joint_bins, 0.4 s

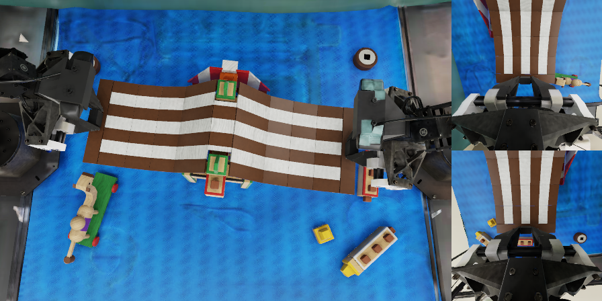R joints 9 -32 49 -6 53 17, -20 -218 146, 4 35 -93, 99 -11 0, 25. L joints 14 -39 52 -9 57 24, 31 243 150, -4 -37 -93, -99 11 0, 25. Camera -138 9 678, 20 0 -98, 1 -100 0

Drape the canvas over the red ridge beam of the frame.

122 160 137 126 86 127 0 119 161 141 125 81 127 0
